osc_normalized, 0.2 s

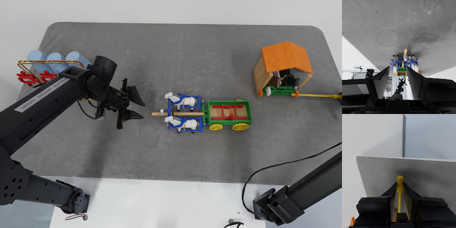R 421 -670 30, 60 -2 -80, -80 1 -60, 14. L 290 103 130, 2 -61 -80, 100 2 0, 44. Camera 3 -16 717, 43 3 -90, 3 -100 -2

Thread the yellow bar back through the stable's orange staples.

[0.002, 0.151, -0.001, 0.003, -0.003, 0.003, 1.00, 0.000, 0.000, 0.000, 0.000, 0.000, 0.000, 0.02]
